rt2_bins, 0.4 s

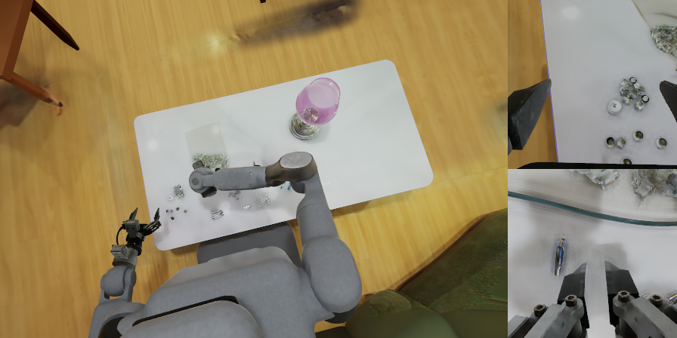R 333 62 38, 0 0 -100, 27 -96 -1, 16. L 294 335 183, 78 -20 -59, -24 -97 2, 88. Camera 193 -97 1232, 15 -3 -99, -23 -97 0

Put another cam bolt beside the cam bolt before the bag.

0 141 89 131 128 127 189 204 128 128 128 128 128 128 0
